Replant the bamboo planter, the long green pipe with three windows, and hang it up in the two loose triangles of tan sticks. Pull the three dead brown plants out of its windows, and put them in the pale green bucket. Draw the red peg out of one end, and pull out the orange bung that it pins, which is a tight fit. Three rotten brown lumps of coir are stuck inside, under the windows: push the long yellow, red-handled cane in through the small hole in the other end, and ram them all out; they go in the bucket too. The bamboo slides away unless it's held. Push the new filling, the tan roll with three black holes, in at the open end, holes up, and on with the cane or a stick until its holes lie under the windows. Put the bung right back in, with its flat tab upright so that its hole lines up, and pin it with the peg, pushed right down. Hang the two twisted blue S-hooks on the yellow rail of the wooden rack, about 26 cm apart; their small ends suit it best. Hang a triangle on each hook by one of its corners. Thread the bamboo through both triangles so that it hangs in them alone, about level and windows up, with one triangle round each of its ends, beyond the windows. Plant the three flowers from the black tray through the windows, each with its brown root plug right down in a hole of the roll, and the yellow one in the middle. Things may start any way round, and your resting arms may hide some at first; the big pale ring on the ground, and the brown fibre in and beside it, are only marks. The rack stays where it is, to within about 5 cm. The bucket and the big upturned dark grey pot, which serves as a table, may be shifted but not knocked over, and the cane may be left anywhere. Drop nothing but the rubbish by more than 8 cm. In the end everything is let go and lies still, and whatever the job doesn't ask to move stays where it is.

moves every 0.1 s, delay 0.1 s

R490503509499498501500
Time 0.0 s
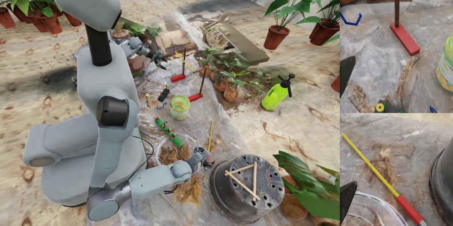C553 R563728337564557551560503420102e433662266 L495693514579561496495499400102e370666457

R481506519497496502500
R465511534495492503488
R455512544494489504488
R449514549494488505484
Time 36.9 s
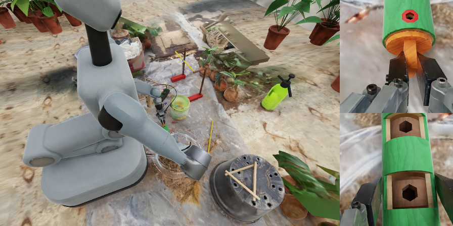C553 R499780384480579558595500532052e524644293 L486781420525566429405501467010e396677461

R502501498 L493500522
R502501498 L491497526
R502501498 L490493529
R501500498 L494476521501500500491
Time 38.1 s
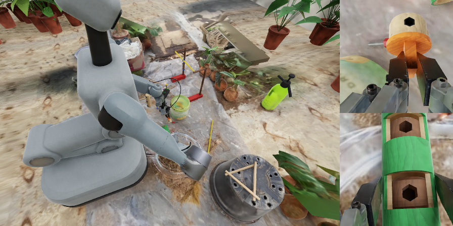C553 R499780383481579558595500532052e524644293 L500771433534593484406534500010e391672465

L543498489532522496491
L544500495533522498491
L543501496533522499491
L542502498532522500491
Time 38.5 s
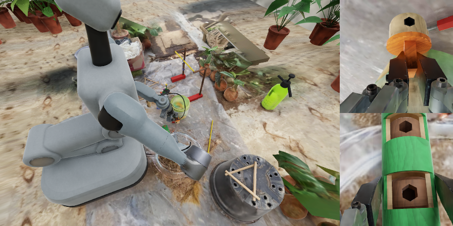C553 R499780383481579558595500532052e524644293 L518769431540590519415529545010e411679461

L540503499532521501491
L531510501526516500491
L522518502519512500491
L508523505511506502491
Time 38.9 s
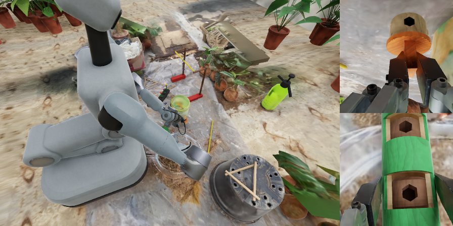C553 R499780383481579558595500532052e524644293 L534771430550577541432506573010e430682453

L501521503504502501491
L499512503501501500523
L498505502501500501523
L499501501500500501519
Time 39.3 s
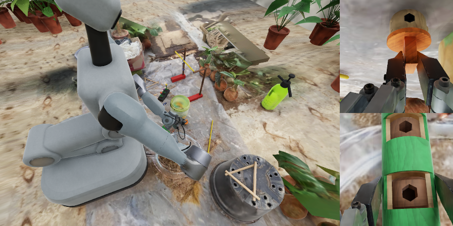C553 R499780383481579558595500532052e524644293 L535777431551574544434501575020e434682450

L499501500500500500505
hold
hold
hold
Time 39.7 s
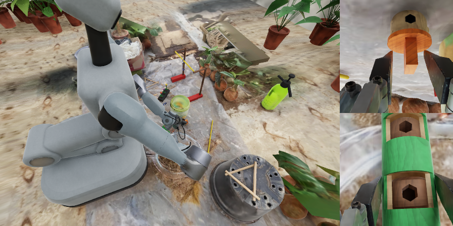C553 R499780383481579558595500532052e524644293 L535777431551574544434501575032e433682450

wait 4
R500500500500500500525 L495489497
R500500500500500500525 L490477492
R502489496500500500522 L484465477492499504506
R504477492501500500507 L479458466485497508506
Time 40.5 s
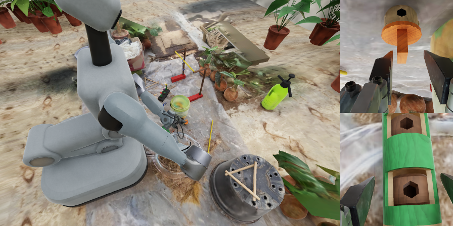C553 R500780382481579558595500532072e524642291 L531772429548576544434500575032e431682452

R511466485499501500500 L479452457475494512516
R515461480497502501500 L476453449467493516513
R535471480493508500495 L478451451465491516520
R550486478489512500495e497481481 L477452452465490516514
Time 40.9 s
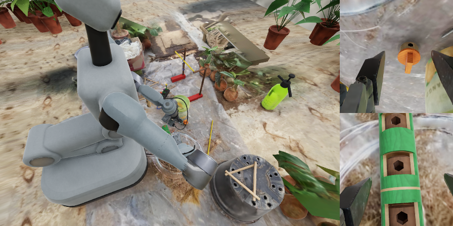C553 R507769373483582554596502528075e525632283 L518756411526596513426511566050e427682455

R558493478487513500491e497487488 L479463449466487516518
R563495477486514499493 L482473445466484515512e501499503
R564495477486514498491 L487493447470480514513
R564495476486514498494 L490509448473475514508
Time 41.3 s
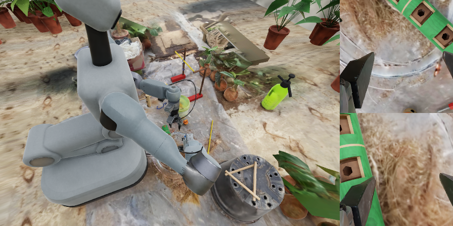C553 R529767362492592538600505508066e525625279 L509743387505594466411520541070e426682454

R563495476486514499491 L493528443476472513506e478510476
R564495478486514499494 L500540447481471511500e479508475
R563496478487514498492e510500518 L500549453486472511500
R561496478487513498494e511501522 L501549451486472510500
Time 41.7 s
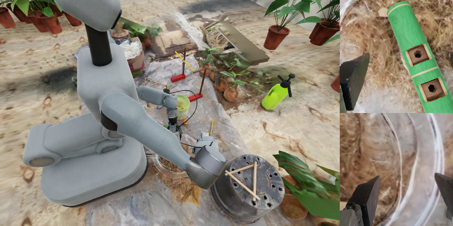C553 R554765350499598518599504486057e528623283 L509754365511580441401511496077e417686443

R545497484490510499494 L500538465490479508500
R533497492494507499500 L498527477493486506500e496501488
R515499497498503500500 L503511490497493502500e503500502
R506499502e504496507 L498505499
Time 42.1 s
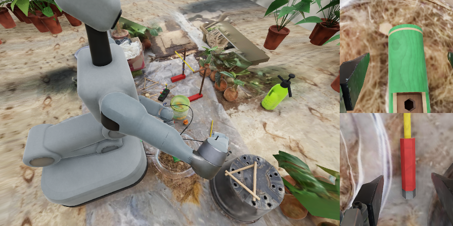C553 R570765343501600505596500473051e531623290 L510768352522573435405500468077e412688431

R501500504e503496505
R501500504 L501498500
R500499504 L501499500
R500499505
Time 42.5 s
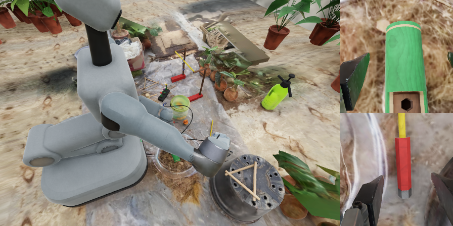C553 R571765343501600505596500473051e532622291 L510768352521573435405500468077e412688431

R500499505
R499500505
R499500504
R499500504
R499500505
R499500505
R499500505
R499500504
R499500504
R500499504
R500499503
R499500503
R499500503
R499500503
R500500503
R500500503
R499500503
R499500502
R500500502
R500513502500500500495 L502508496
R500526503500500500495 L503517492
R498537501500500500489 L504525486500499501493
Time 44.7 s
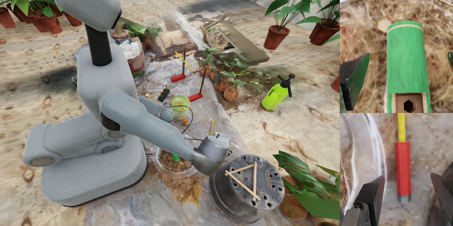C553 R571768344502600505596500473048e532624293 L510770351522573435405500469077e413688431

R501542499500501500491 L505528483500499501493e521500497
R501535499499501500490e499523524 L504523483500499501490e522500503
R502526499499501500494e500516521 L502519488501500501494
R503513498500500500462 L501510492500500500460
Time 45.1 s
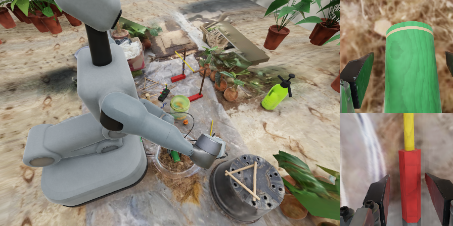C553 R570782345501600505596500472037e532634301 L513779345522573436406500467068e420688429

R501505497500500500464 L500503496499500500460
R501501499500500500476 L500501500500500500460
R500500500500500500478 L500501500500500500460
R500500500500500500478 L500501500500500500460
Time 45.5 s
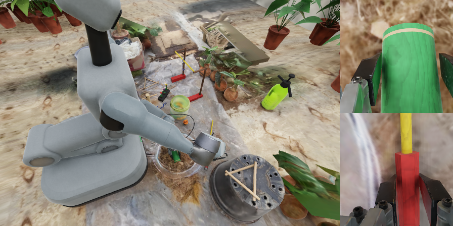C553 R571784344501600505596500472023e532635303 L513781344522573435405500468052e421688428

R500500500500500500478 L500501500500500501460
hold
hold
hold
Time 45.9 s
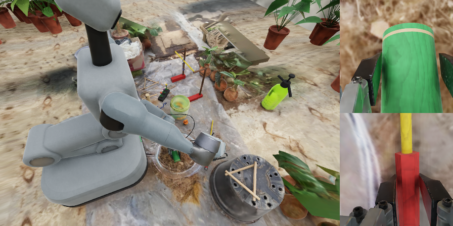C553 R571784344501600505596500472023e532635303 L513781344522573435405500468052e422688429

hold
R500488500
R500475500
R494472482500496498490
R485477464501492496490
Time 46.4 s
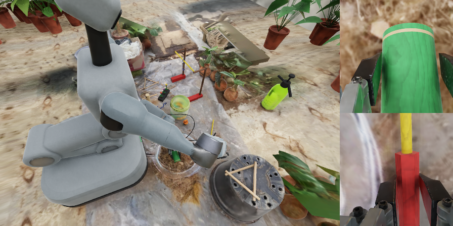C553 R571778343502600505596499473023e532631298 L513781344522573435405500468052e422688429

R473492446500490496490
R470501444501488495490
R470505442501488495490
R472504438500489496490
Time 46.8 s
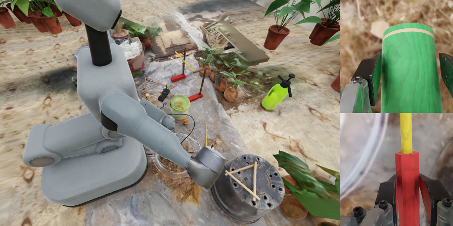C553 R563775321510599506599491489023e527622281 L513781344522573435405500468052e422688429

R476503438500490496490
R479502436500490495490
R484501434500491495490
R486500433500491496490e473495470
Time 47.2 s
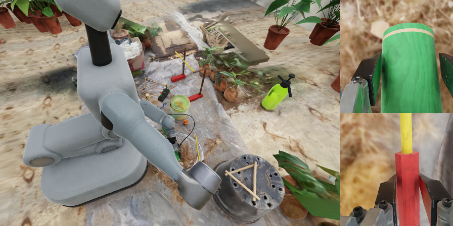C553 R555776295516598509598483505023e519617267 L513781344522573435405500468052e422688429

R493498430499492496490e473496473
R497497429499493495490
R499496431500493495490
R497496428499493495490
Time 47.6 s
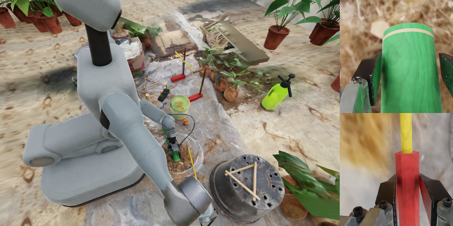C553 R552775269522597512596477518023e510616258 L513781344522573435405500468052e422688429

R498496425498492495490
R497496426499492496490
R494506453498495496490e492517499
R491516481498496497490e495520502
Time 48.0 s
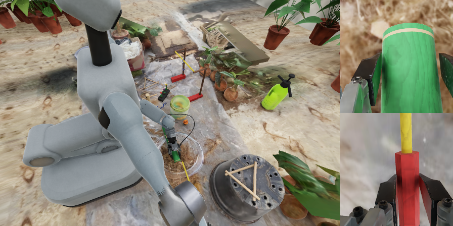C553 R551774242527595515591470528023e506619256 L513781344522573435405500468052e422688429

R492518511
R494514514
R498507509
R498503506
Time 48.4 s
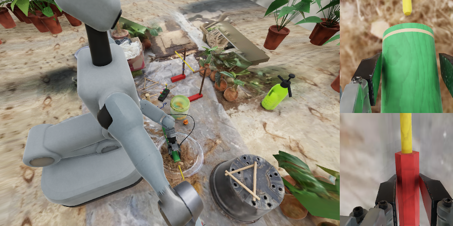C553 R548780243528595515590469531023e505624257 L513781344522573435405500468052e422688429

hold
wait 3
R499500507
R498501513
R497500517
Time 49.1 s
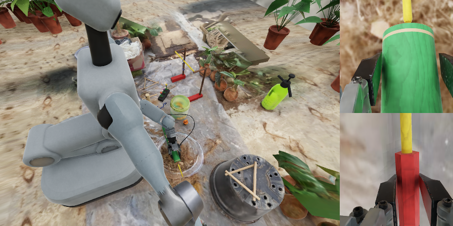C553 R547781245528595515590469531023e506624257 L513781344522573435405500468052e422688429

R496500516
R495499514
R495499514
R497499509
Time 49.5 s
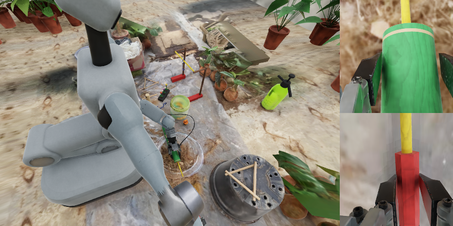C553 R546781251528595515590469531023e506622257 L513781344522573435405500468052e422688429

R499500504
hold
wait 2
R497499510
R493500521
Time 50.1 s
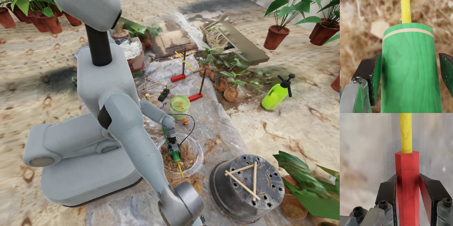C553 R545781253528595515590469531023e506621256 L513781344522573435405500468052e422688429

R487500535
R484500542
R484500544
R485500543
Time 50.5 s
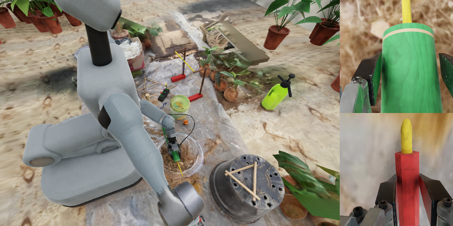C553 R540781265528595514590469531023e506619256 L513781344522573435405500468052e422688429

R487500540
R487500540e497502498
R487500542e497504499
R486499540
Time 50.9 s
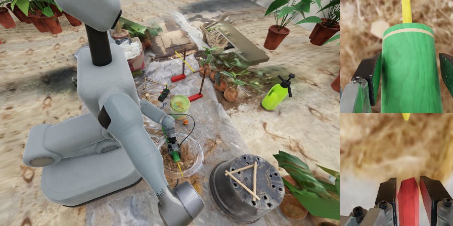C553 R536781279528595514590469531023e506620256 L513781344522573435405500468052e422688429

R486500540
R486500541
R487500540
R487500540
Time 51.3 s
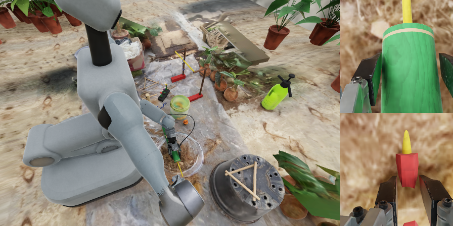C553 R532781290529595513590469531023e507621257 L513781344522573435405500468052e422688429

R487499538
R487499536
R488500535
R489500535e500510504
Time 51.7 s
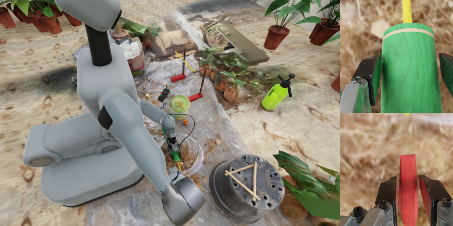C553 R528781302529595513590469531023e508624259 L513781344522573435405500468052e422688429

R489499532e499510503
R489499531
R489499531
R489499532
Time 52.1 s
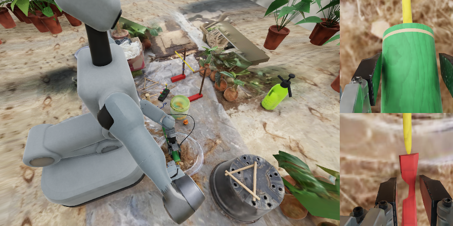C553 R525781311528595513590469531023e509628261 L513781344522573435405500468052e422688429

R490499529
R490499528
R490499528
R490499527
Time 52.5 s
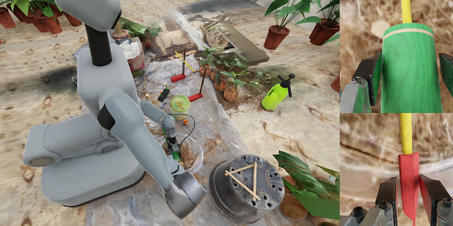C553 R522781320528595514590469531023e510631264 L513781344522573435405500468052e422688429

R491499525
R492499522
R495500513
R497500507
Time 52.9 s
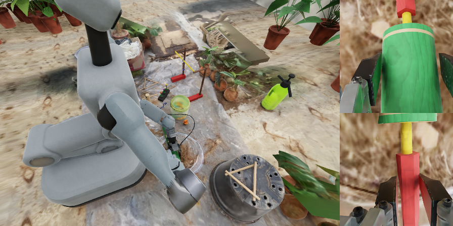C553 R519781328528595515590469531023e512634267 L513781344522573435405500468052e422688428

R503500490
R508500477
R516500452
R521500439
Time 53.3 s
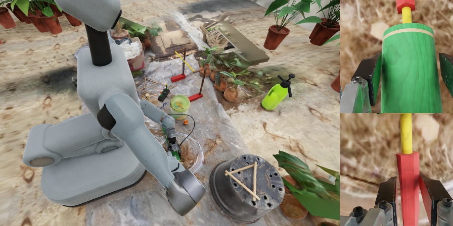C553 R520781323527595516590469531023e510632265 L513781344522573435405499468052e422688428

R524500431
R523500433
R524500433
R524500432
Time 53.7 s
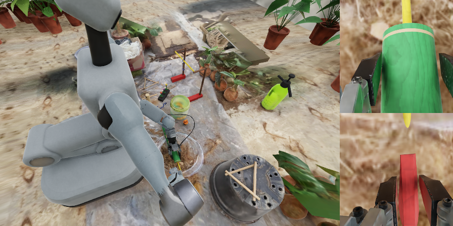C553 R529781298527595516590469531023e506623257 L513781344522573435405499468052e422688428

R524500432e485492487
R524500431e486496490
R524500430
R524500430
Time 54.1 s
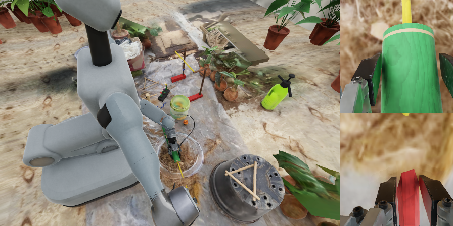C553 R536781276527595517590469531023e501620253 L513781344522573435405499468052e422688428

R524500431
R523501434
R517501449
R513500461e496512502
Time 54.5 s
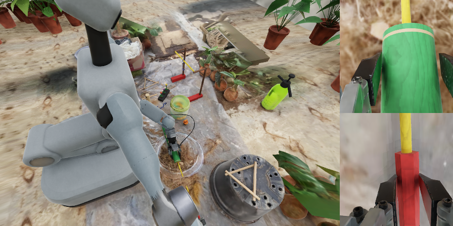C553 R546781248528595516590469530023e501623254 L513781344522573435405499468052e422688428

R506500481e496507499
R503500494
hold
R499501501
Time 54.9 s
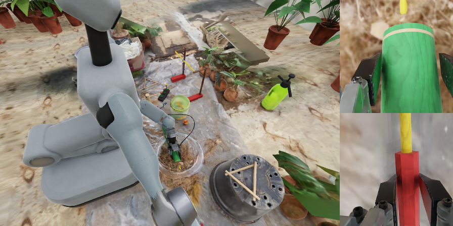C553 R549781241528595515590469530023e500626254 L513781344522573435405499468052e422688428

R499501501
R499501501
R499501502
R499501502
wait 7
R500502498498500505490 L500500500500500500525
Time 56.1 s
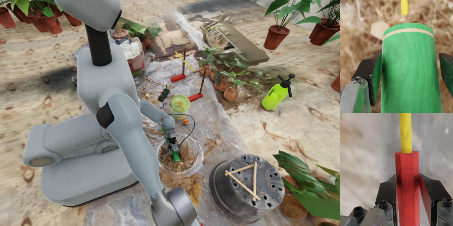C553 R549781241528595515590469531023e501626254 L513781344522573435405499468052e422688428

R500503497497500509490 L500500500500500500525
R507502497497500509490 L498488506500500500521
R506502494496500511490 L498473508499500499506e493497526
R507502494496500510490 L496463521e487495539
